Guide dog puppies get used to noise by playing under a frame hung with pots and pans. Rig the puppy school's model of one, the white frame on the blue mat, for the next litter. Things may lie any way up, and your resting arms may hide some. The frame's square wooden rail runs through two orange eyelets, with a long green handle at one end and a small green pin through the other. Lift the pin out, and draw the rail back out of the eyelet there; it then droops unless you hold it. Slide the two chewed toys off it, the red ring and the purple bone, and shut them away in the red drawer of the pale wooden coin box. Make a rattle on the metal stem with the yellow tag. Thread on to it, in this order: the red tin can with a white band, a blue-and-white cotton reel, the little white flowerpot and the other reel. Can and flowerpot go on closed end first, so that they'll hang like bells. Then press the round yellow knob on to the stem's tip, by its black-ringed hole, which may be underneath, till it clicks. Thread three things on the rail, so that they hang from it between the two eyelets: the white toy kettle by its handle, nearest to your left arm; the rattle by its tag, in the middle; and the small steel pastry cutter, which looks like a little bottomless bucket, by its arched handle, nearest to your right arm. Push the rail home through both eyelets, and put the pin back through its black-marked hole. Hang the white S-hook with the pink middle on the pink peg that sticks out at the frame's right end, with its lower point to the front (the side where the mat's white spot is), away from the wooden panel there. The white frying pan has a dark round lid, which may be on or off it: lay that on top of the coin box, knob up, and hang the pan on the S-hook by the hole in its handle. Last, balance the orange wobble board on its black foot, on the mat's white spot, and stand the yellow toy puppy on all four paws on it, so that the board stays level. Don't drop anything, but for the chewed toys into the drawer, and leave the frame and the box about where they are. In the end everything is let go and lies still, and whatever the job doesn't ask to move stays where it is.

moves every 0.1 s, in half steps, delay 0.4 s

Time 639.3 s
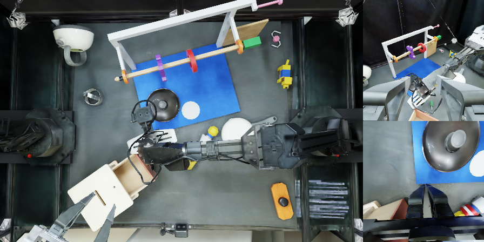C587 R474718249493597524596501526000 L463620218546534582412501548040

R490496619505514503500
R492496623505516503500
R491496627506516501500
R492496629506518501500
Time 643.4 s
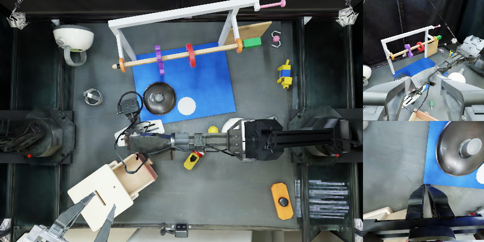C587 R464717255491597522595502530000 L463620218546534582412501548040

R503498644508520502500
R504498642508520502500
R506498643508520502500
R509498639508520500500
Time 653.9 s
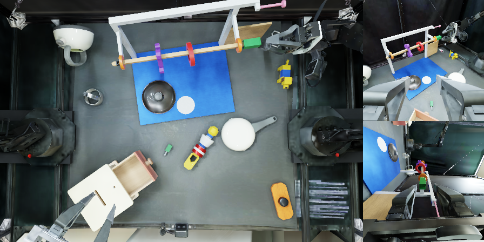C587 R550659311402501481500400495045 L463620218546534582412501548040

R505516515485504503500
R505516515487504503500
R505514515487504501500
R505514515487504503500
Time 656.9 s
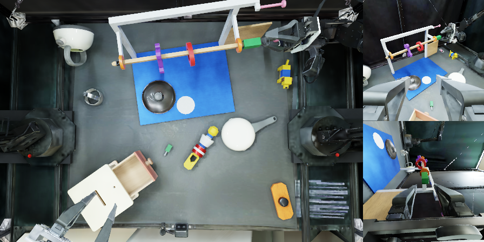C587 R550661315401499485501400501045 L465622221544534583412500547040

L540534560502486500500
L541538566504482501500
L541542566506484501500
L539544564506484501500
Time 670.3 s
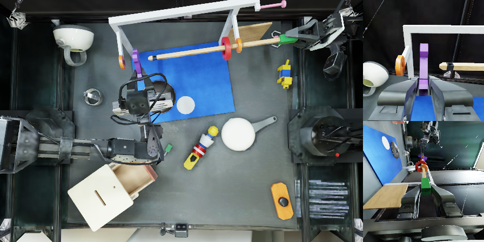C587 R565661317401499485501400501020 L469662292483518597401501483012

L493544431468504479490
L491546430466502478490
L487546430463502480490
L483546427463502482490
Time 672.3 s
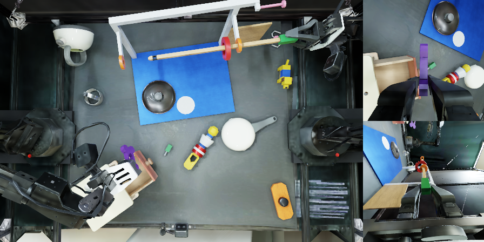C587 R565661317401499485501400501020 L463676227522592534420537452012

L494574482494498507490
L496580489498498510490
L495568495499498512490
L494564501503500513490
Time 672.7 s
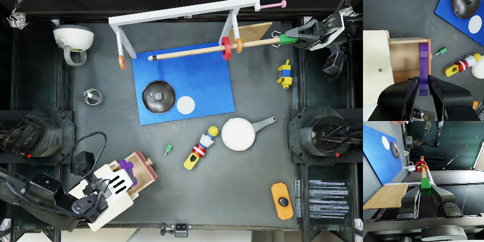C587 R565661317401499485501400501020 L462679218525595520423532445012

L492562507504498511490
L492564507506498511490
L492560507504498511490
L492558507506500511490
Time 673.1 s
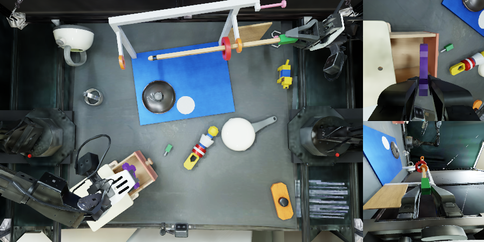C587 R565661317401499485501400501020 L463684216526595517423531444012

L492556508506498511490
L492554507504498511490
L492554508504498511490
L490548506504500511490
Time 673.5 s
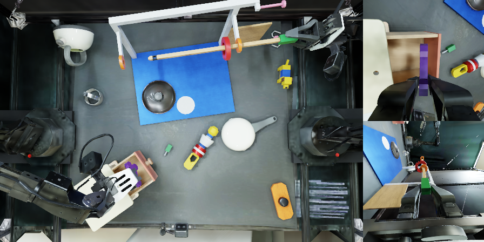C587 R565661317401499485501400501020 L464688216526595517423531444012

L487544505506500511490
L485542505505498513490
L487540505505498513490
L485540503504500511490
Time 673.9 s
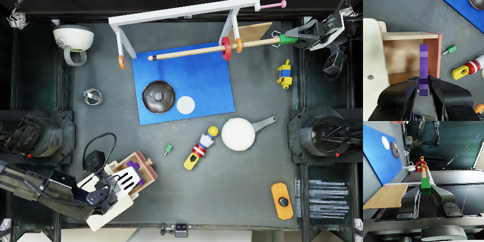C587 R565661317401499485501400501020 L465691217526595516424531443012

L487536501504498511490
L485538503504498511490
L487538503504498511490
L487536501504500511490
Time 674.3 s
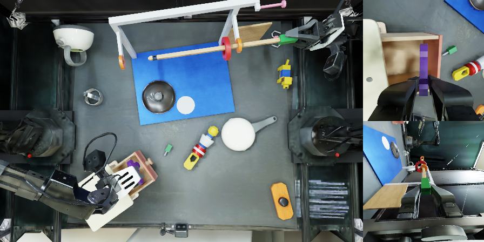C587 R565661317401499485501400501020 L465691217526595517423531444012

L487536503504498511490
L485538503504498511490
L487536503504498511490
L487536503504498511490
L487536503504498511490
L487536503504500511490
L487536503504500511490
L487536503506498511490
L485538503504498511490
L485536503504500511490
L487536503504500511490
L487536503504498511490
L485536501504498511490
L487536501504500511490
L487536503504498511490
L485536503504498511490
L485536501504500511514
L485536501504500511513
L485536501504498511510
L487536501504498511500
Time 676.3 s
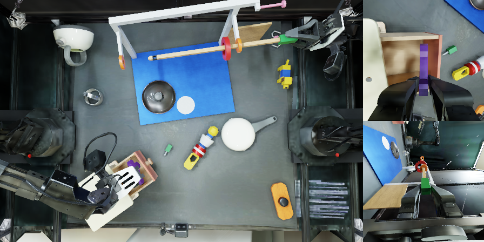C587 R565661317401499485501400501020 L465691217526595517424531444012

L485536501504500511500
L485536503504500511500
L487536503504498511500
L485536501504498511500
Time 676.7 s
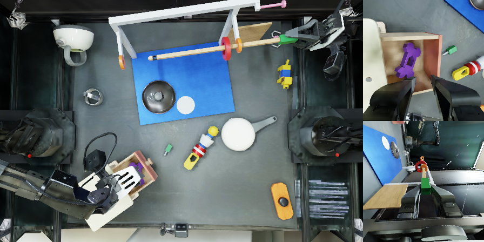C587 R565661317401499485501400501020 L465691217526595517424531444023

L484486497504500511500
L483438492502502509500
L505440515512506511500
L524470538524512513500
L527502543525510516500
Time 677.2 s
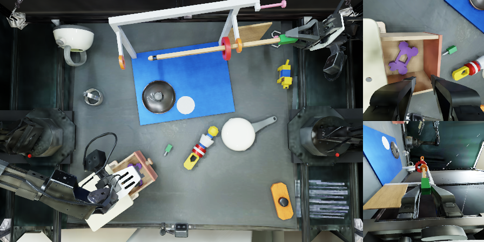C587 R565661317401499485501400501020 L464690218525595518423530443023

L536514553527508516507
L541516558529510517507
L541516558529512517505
L542516560527512518505
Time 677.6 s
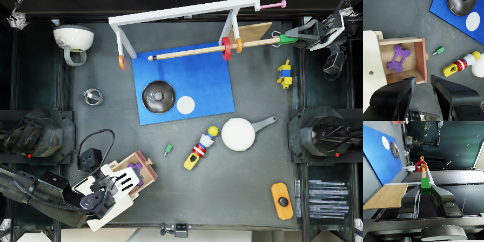C587 R565661317401499485501400501020 L467678223524594525420534450023

L544516563527512518500
L540516562527512516500
L539514564527512516500
L541512564527514518500
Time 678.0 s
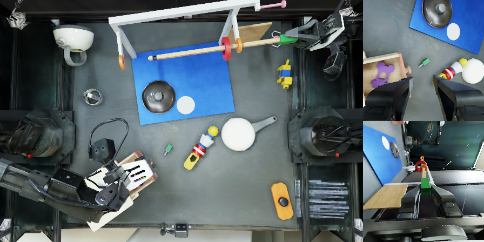C587 R565661317401499485501400501020 L474676233522590538415536462031

L540512562527512518500
L541512564527512518500
L543510567527512518500
L539510564525512518500
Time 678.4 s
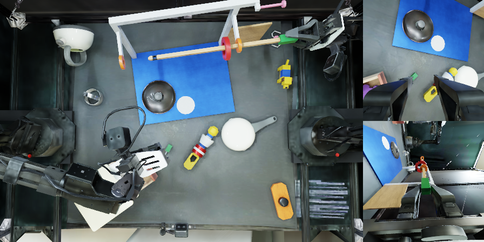C587 R565661317401499485501400501020 L481673245520585549410536475033

L542508562524512520500
L546506563526512520500
L542510560525512518500
L546508561527512518500
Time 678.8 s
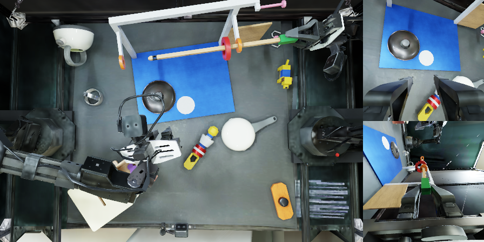C587 R565661317401499485501400501020 L488670257519578560406533487033

L550506560527512518500
L551508558525510518500
L555508559525510518500
L559510560527508518500
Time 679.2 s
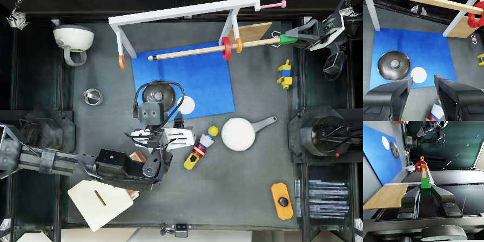C587 R565661317401499485501400501020 L495666268518569570404527499033

L559510558527508518500
L561514556527508516500
L566518555527508516500
L565522551525506516500
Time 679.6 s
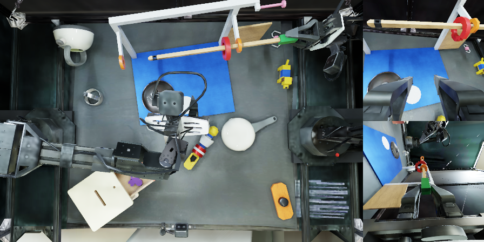C587 R565661317401499485501400501020 L504663279518559578402519508033

L548524535518504512500
L539528527514504511500
L538530525514504511500
L536530524514502509500
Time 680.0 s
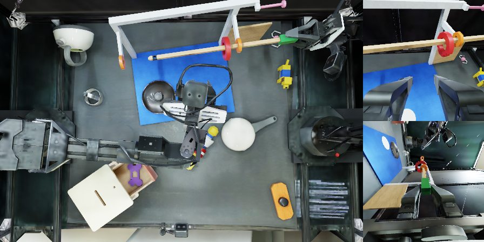C587 R565661317401499485501400501020 L514661289518547586402510515033

L532530521512502509500
L527530516508502508500
L521530515507502508500
L520530513507502508500
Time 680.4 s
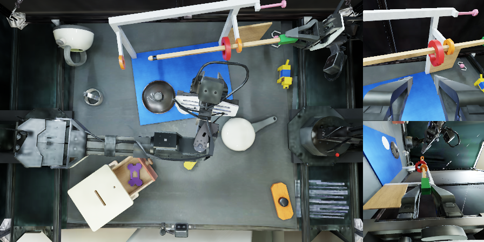C587 R565661317401499485501400501020 L520661293518541590402505517033

L520530511507502508500
L520530511507502508500
L518530510507502508500
L513528507503502507500
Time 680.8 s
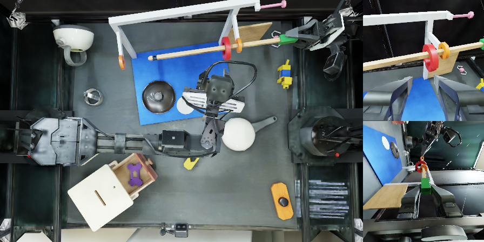C587 R565661317401499485501400501020 L523662296518537591402503518033

L509526504503500507500
L506526501
L506528501
L504526499
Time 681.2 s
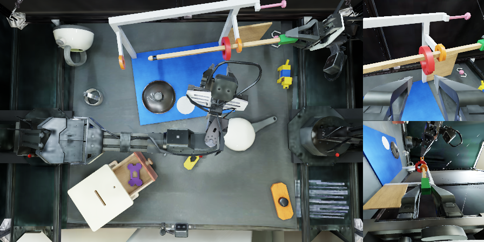C587 R565661317401499485501400501020 L525662298518534592402501519033

L504526501
L506528499
L504528499
L504528499
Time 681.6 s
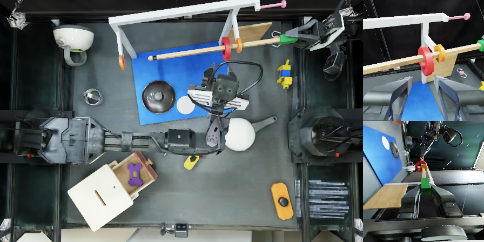C587 R565661317401499485501400501020 L526662298518534592402501519033

L504526499
L504528501
L507528497
L504528499
L504526501
L505528497501502506500
L504526499
L504528501
L504528499
L504528501
L504528499
L504526501
L502528498
L502526498
L504528499499502506500
L504528501
L504528501
L502526498
L502526498
L504536517501500506500
L507544534500500508500
L510552549500498508500
L511554554498498508500
L511546543499500506500
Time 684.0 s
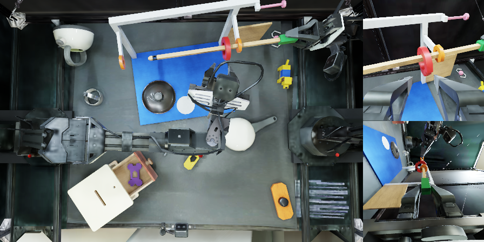C587 R565661317401499485501400501020 L526662298518534592402502519033

L510538531
L509532514
L505532505
L503528505501500504466
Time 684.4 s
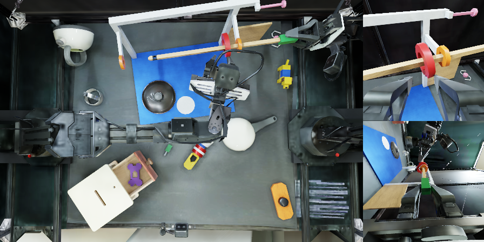C587 R565661317401499485501400501020 L527666307517534592402500518033

L503526503501500504466
L503528503499500506480
L502530502499500506481
L503528503499500504482
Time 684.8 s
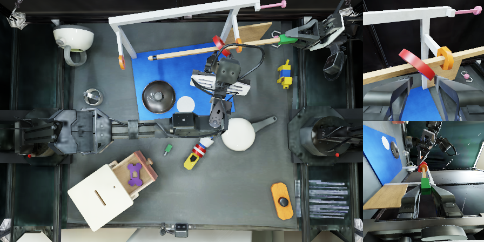C587 R565661317401499485501400501020 L527667308517534592402500518020

L503528503499500504482
L484516497
L467498493499498504490
L441502487499492504490
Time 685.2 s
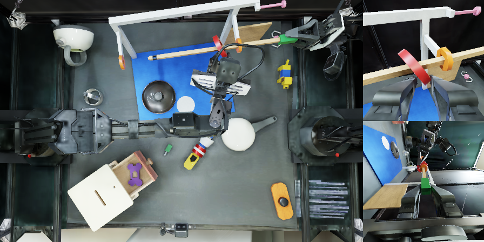C587 R565661317401499485501400501020 L527667308517534592402500519019

L426504482499488504490
L419506478501488504490
L445510482501492504490
L445512480501492504490
L433514479499490504490
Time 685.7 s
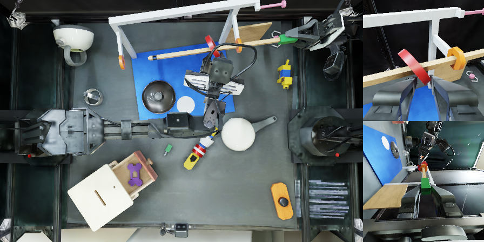C587 R565661317401499485501400501020 L519666308513535593401499514019

L421514477499488504490
L445514482499492504490
L445514482501492504490
L431518481501490506490
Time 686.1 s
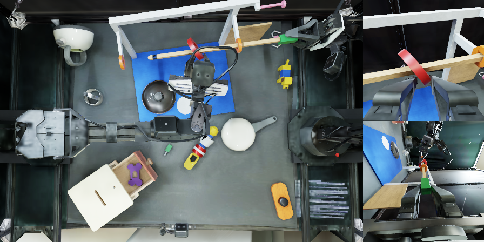C587 R565661317401499485501400501020 L507666306506534594400499507019

L419518478501488506490
L445516480499492506490
L443516481499494506490
L430520483499494506490
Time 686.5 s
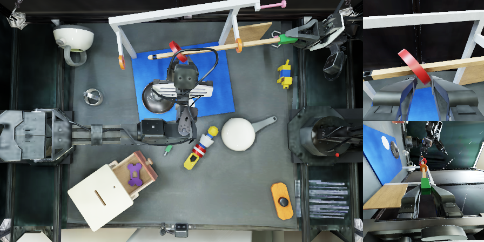C587 R565661317401499485501400501020 L496665304500534594400499500019

L432520481499496506490
L429518480501498506490
L423518479501500506490
L440520483501500506490
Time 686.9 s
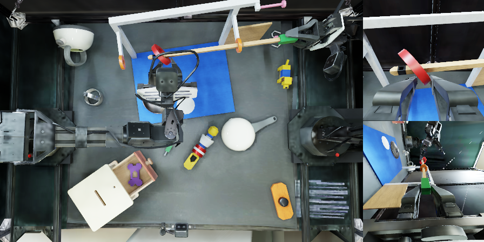C587 R565661317401499485501400501020 L484665302495534594400499495019

L458522458500500508490
L465522435500500508490
L478522442500502508490
L491522437495500503490
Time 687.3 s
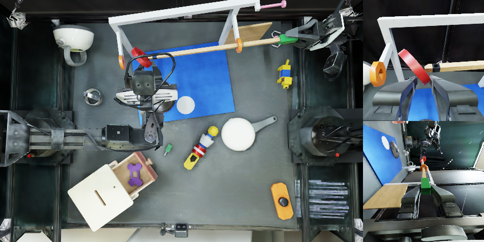C587 R565661317401499485501400501020 L473664300494534594400499493019

L495526429490496500490
L498524434490496500490
L491528428480494496483
L482532424471490492484
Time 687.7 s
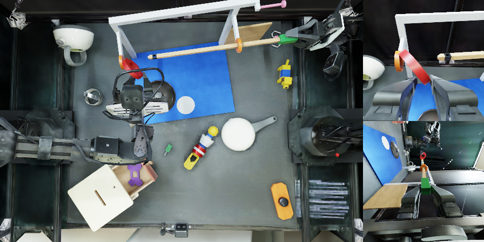C587 R565661317401499485501400501020 L469664291494535594400499494018

L484528441477492495484
L485530437475490494490
L481536428469488493490
L487532440476490497490
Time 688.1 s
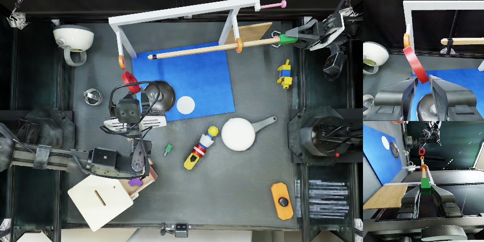C587 R565661317401499485501400501020 L467667279492546588401504489016

L485530435474492496490
L481532426469488493490
L487528440477492495490
L485528435474490496490
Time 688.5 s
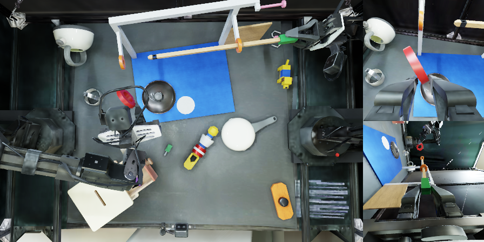C587 R565661317401499485501400501020 L464670269490560579402508482016

L486530423466488495490
L489526438474492496490
L490524434474492496490
L488524424468488495490
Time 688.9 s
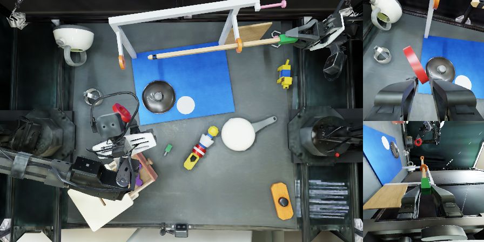C587 R565661317401499485501400501020 L461672259490573568404510474016

L489522438476490499490
L490522432474490498490
L490524422468488495490
L492522435476492497490
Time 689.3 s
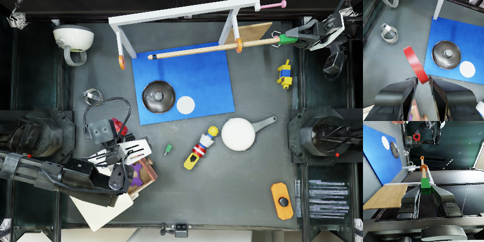C587 R565661317401499485501400501020 L459674248491585552407511465016

L490526432476490499490
L486532423469488499490
L487532436475492503490
L486536433475490503490
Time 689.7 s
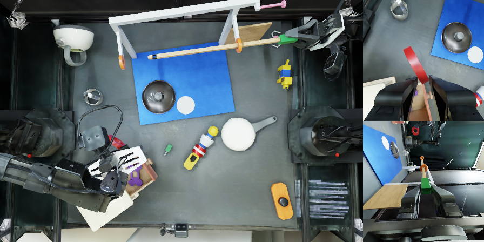C587 R565661317401499485501400501020 L458674237494593537410511458016

L486544423471486504490
L486540433476490505490
L489554440480492506490
L489564446482490506490
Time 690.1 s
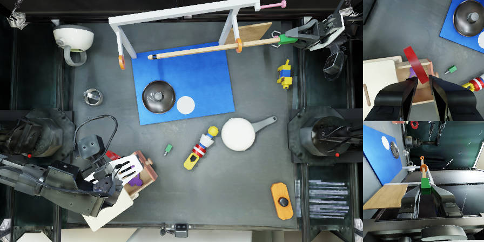C587 R565661317401499485501400501020 L458675227497598521414508450016

L489566448482490506490
L487556464490494508490
L486558479495498511490
L487562487499498512490
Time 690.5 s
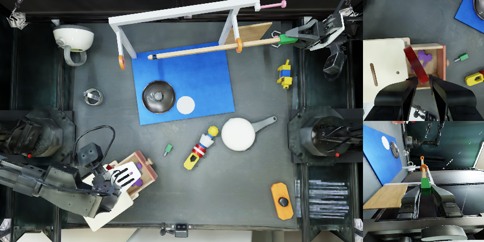C587 R565661317401499485501400501020 L458679217500600506417503444016

L485564493501498513490
L483564494503500515490
L480566496503500515490
L480566496505500515490
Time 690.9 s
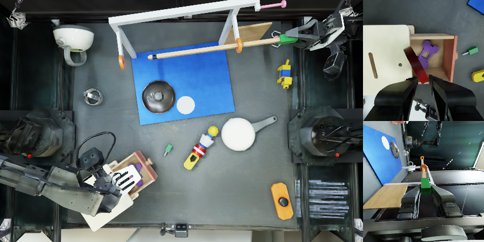C587 R565661317401499485501400501020 L458683213502600500419501442016

L478564499504500517485
L482554496503500513486
L482550496503500513486
L484544497503500513490
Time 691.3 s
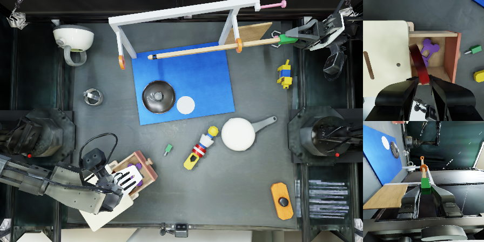C587 R565661317401499485501400501020 L458687212502600499419501442014

L484538497503500513490
L484538497503500513490
L482536496503500513490
L482536496503500513490
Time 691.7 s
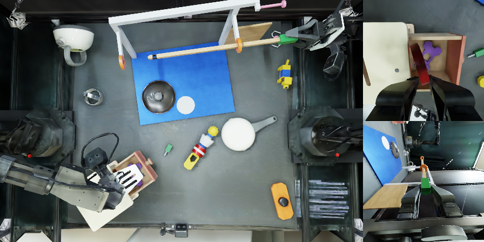C587 R565661317401499485501400501020 L458690212501600500419501442014

L482534496503500513490
L484534497504500511490
L484534497504498511490
L485534495501498513490
L483534494501500513490
L482534496501500513490
L484536497503500513490
L484534497503500513490
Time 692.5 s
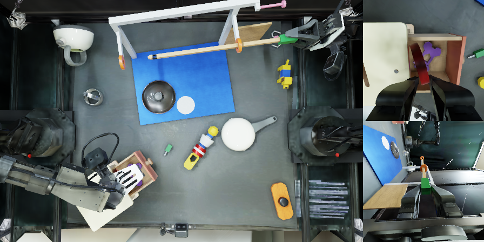C587 R565661317401499485501400501020 L458690213501600500419501441014

L484534497502500511490
L484534497502500511490
L484534497501500513490
L484532497503500513490
L484532497504500511490
L485532495502500511490
L485532495502500511490
L485532495501500513490
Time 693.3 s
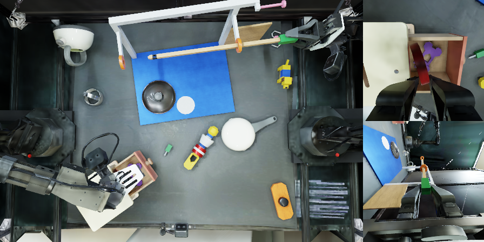C587 R565661317401499485501400501020 L458691213500600500419500441014

L483532494501500513490
L484532497503500513490
L484532497504500511490
L484534497502500511490
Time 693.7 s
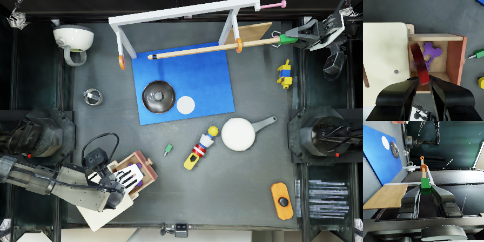C587 R565661317401499485501400501020 L458691213500600500419500441014

L487532495502500511490
L485532495501500513490
L484532497501500513490
L487532495502500511514
L484532497504500511510
L486532497502500511507
L487532495502500511500
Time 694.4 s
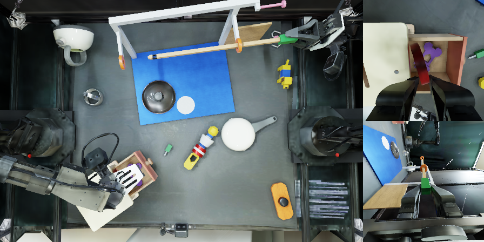C587 R565661317401499485501400501020 L458691213501600500419500441014

L484532497501500513500
L484532497503500513500
L486532497504500511500
L486532497502500511500
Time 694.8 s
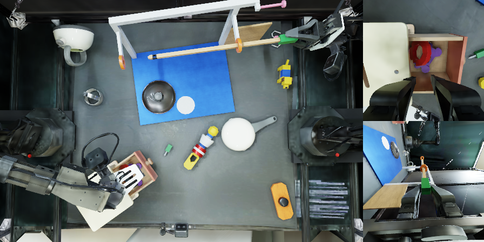C587 R565661317401499485501400501020 L458691213501600500419501441023

L492482498500498510500
L502434502500498510500
L510444510493496523488
L518480520488494538488
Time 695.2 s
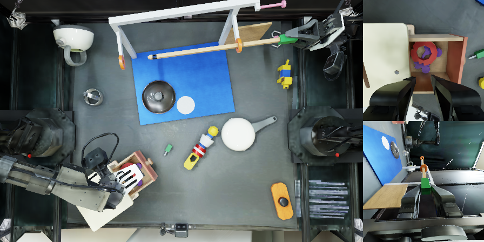C587 R565661317401499485501400501020 L458691213501600500419500442023

L522518531481492549487
L525532534479492551493
L524538538475490550492
L524540540473492549500
